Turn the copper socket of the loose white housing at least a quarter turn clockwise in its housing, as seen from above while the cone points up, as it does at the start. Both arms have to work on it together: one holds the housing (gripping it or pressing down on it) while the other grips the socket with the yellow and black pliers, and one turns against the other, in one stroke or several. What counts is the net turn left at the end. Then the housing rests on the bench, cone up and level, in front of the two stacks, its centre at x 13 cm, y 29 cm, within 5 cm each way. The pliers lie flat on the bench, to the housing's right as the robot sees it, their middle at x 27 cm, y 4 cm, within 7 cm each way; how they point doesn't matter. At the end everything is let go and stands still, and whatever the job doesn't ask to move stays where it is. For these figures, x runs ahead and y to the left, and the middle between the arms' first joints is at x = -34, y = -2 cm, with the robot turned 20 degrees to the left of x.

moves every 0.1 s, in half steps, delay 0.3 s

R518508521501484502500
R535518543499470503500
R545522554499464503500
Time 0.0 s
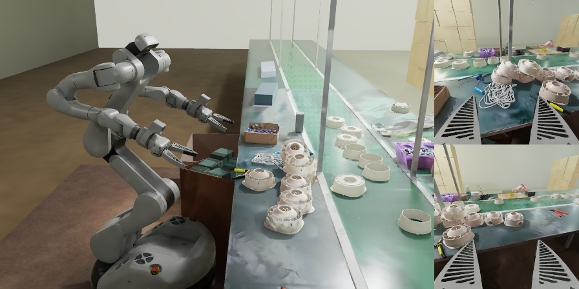C520 R474657632588537469466501406119e329607702 L518658753588536470469499405119e365603807

R548522557499462504500
R531512533501478502500
R531512533499480503500
R539520548499474504500
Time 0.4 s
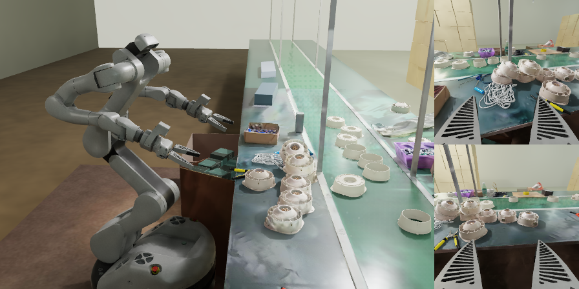C520 R480661641591539487486501401119e329615694 L518658753588536470469499405119e365603807

R537516542499476503500
R538516539499480503500
R542522546499480504500
R545524554499478504500
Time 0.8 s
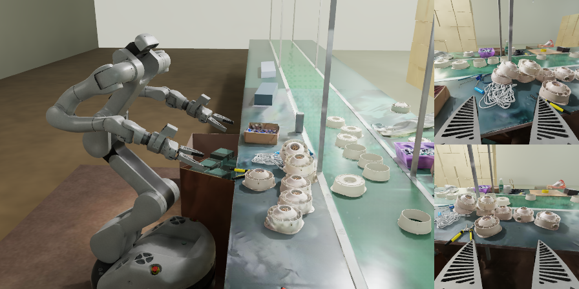C520 R487664649591541503503500400119e333626682 L518658753588536470469499405119e365603807

R547524553498484505500
R546524551498490505500
R546524545496494506500
R546526545496498506500
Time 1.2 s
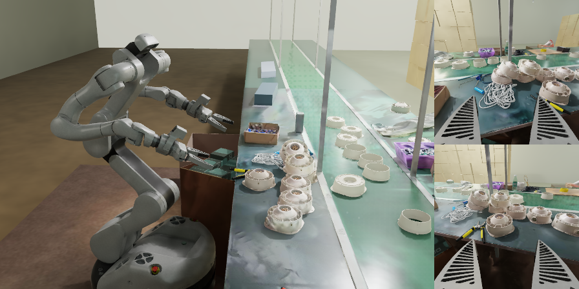C520 R495669659588544515516501401119e340635672 L518658753588536470469499405119e365603807

R546526543496500506500
R546524543496500506500e555534488
R544526544496502506500
R544526544496502508500
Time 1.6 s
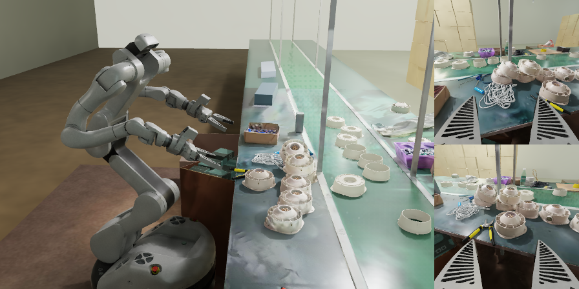C520 R503675670586549518520501402119e350642668 L518658753588536470469499405119e365603807

R544526544498504507500
R546524543496506508500
R542528546496508508500
R540524541498508507500
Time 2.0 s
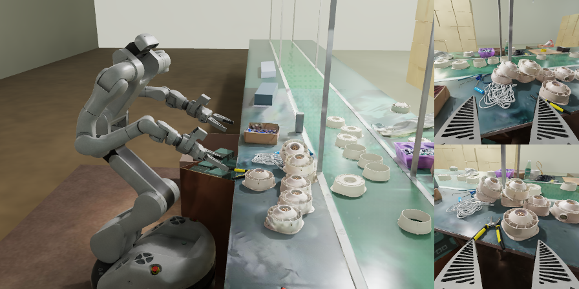C520 R511681681583554517520500402119e361648669 L518658753588536470469499405119e365603807

R526514525499504504500
R522510520499506503500
R519516523498508505500
R517514524499506504500
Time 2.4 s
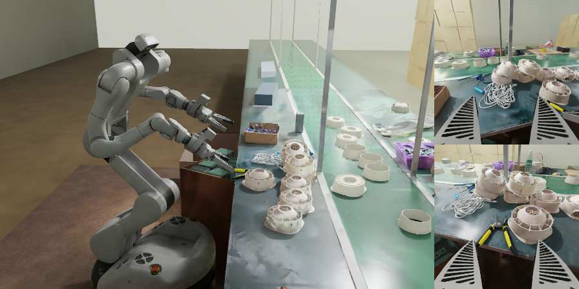C520 R518687691580558513516500401119e372652676 L518658753588536470469499405119e365603807

R517510517499506503500
R514510514499504503500
R510506511501504502500
R507506508
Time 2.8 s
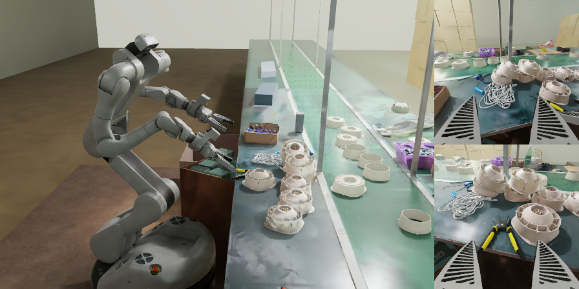C520 R522690695579561509511499401119e376652682 L518658753588536470469499405119e365603807

R505506509499502503500
R507504508
R507504508499502503500
R507504506
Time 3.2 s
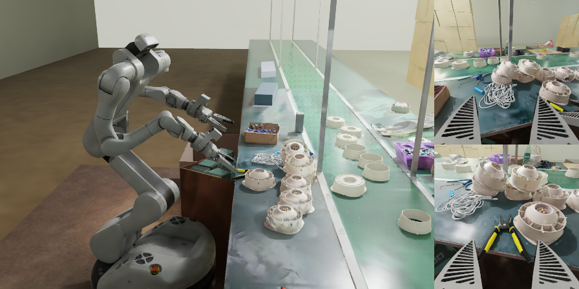C520 R523691698578562507509500400119e379652685 L518658753588536470469499405119e365603807

R505502502
hold
Re500496511
Re499496509
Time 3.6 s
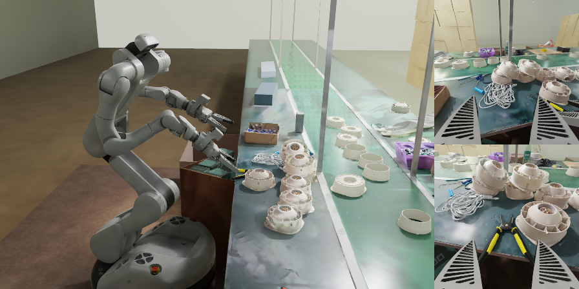C520 R525692699578563506508500400119e380652687 L518658753588536470469499405119e365603807

R498502505
hold
hold
hold
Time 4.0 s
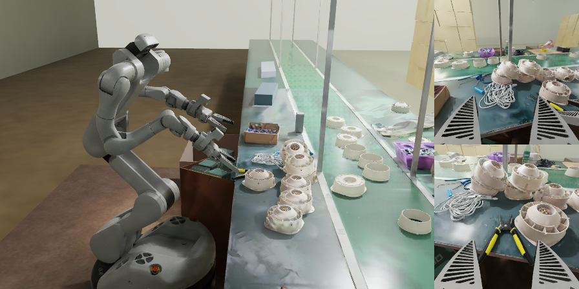C520 R525692699578563506508499400119e381652688 L518658753588536470469499405119e365603807

hold
hold
hold
R508516505499502504500
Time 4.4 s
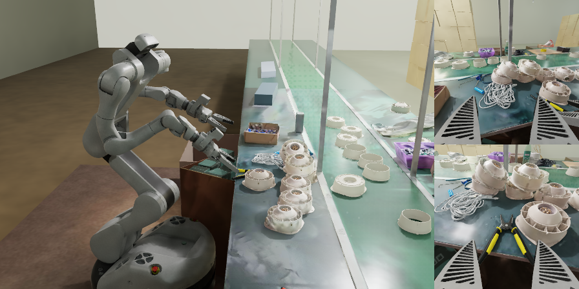C520 R525692699578563506508499400119e381651688 L518658753588536470469499405119e365603807

R517532513500502511500
R521538510498500513500
R522536503499500515500
R515522499499502509500 Le505498513
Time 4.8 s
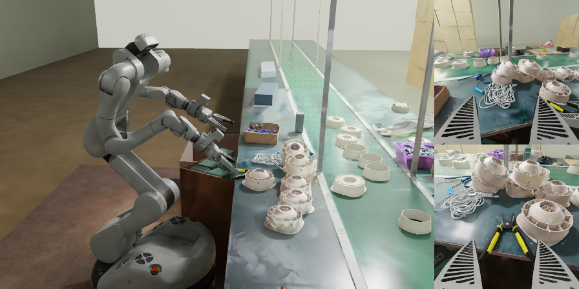C520 R525695701576565506508499400119e382651690 L518658753588536470469499405119e365603808

R509508501 Le506496515
R503504501
hold
R500502500500498500492
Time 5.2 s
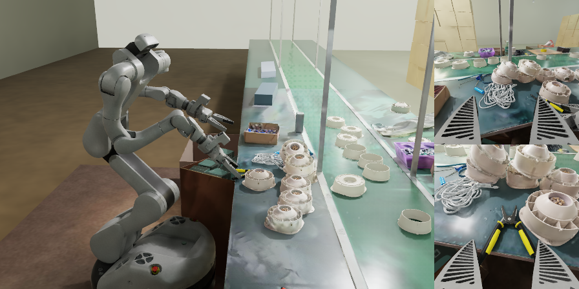C520 R528701701571570504507499400119e391651692 L518658753588536470469499405119e365603808

R500502500500498500492
R499502504503498501485
R499502509503498501485
R498502511503498501485
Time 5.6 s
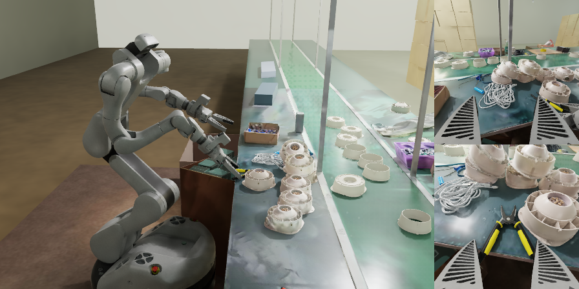C520 R529701701571570504507498400113e391651692 L518658753588536470468499405119e366603809

R496504512503498501485
R495504510503498501485
R493504509503498501485
R493502509503498501485
